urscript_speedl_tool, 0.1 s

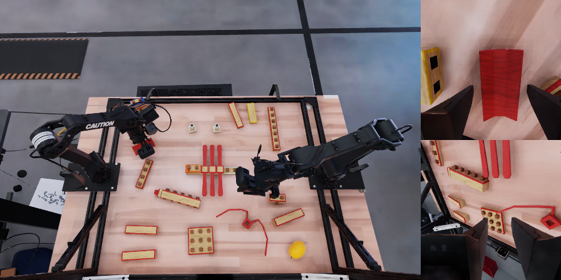R 112 854 199, -61 77 -17, 79 60 -12, 25. L -292 987 431, 0 100 -1, 50 0 -86, 61. Camera 1024, 0 91 42, 100 0 0

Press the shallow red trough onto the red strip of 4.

speedl(in_tool([0.000, 0.000, 0.000, 0.00, 0.00, 0.00]), a=5) # right
rq_move(176) # right
speedl(in_tool([-0.004, 0.002, 0.019, 0.00, 0.00, 0.00]), a=5) # left
rq_move(57) # left
